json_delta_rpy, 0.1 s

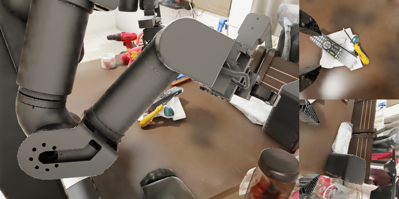R 374 -329 273, 78 23 -58, 26 -96 -3, 105. L 347 76 187, -1 -23 -97, -73 67 -15, 69. Camera -109 -639 598, 41 71 -56, 86 -50 -1

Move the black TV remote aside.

{"left": {"position": {"x": 3.3, "y": -0.6, "z": -3.2}, "rotation": {"roll": 0.1, "pitch": -1.1, "yaw": -3.8}, "grip": 0.64}}
